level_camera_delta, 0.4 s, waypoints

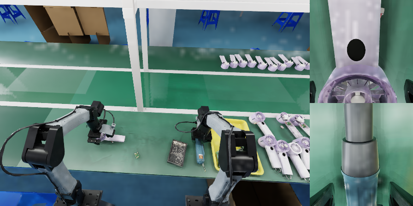R 265 810 365, -1 100 -2, 99 0 -11, 59. L -318 798 389, -2 100 -1, -7 -1 -100, 98. Camera 832, 1 78 63, 100 -1 0

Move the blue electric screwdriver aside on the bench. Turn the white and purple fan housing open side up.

R500501503502499500495 L501501501501499499496
